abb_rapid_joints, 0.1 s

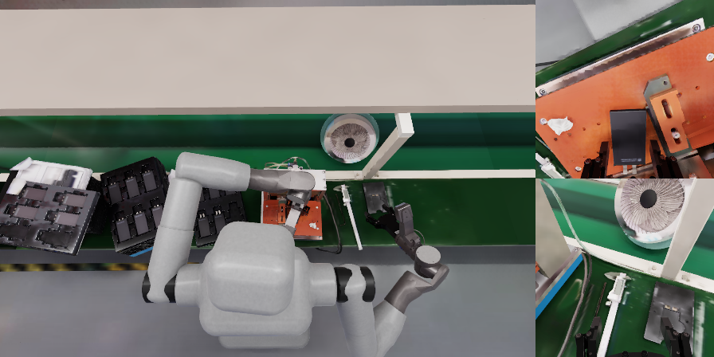R joints -41 16 61 -118 10 24 71, 263 -438 153, 76 32 -57, 38 -93 -1, 70. L joints -102 -10 109 -85 -5 -20 -68, 270 -137 137, 0 0 -100, 38 93 0, 48. Camera -7 -34 1206, 36 1 -93, 0 -100 -1
T_ROB_R: MoveAbsJ [-41.1,15.7,60.6,-118.4,9.9,24.0,71.2], vmax, fine, tool0;
T_ROB_R: g_MoveTo 70.2;
T_ROB_L: MoveAbsJ [-101.5,-10.5,109.4,-85.5,-5.4,-20.4,-68.0], vmax, fine, tool0;
T_ROB_L: g_MoveTo 47.9;

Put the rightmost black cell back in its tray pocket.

T_ROB_L: MoveAbsJ [-101.0,-10.6,109.7,-85.5,-5.1,-19.9,-67.6], vmax, fine, tool0;
T_ROB_L: g_MoveTo 48.5;
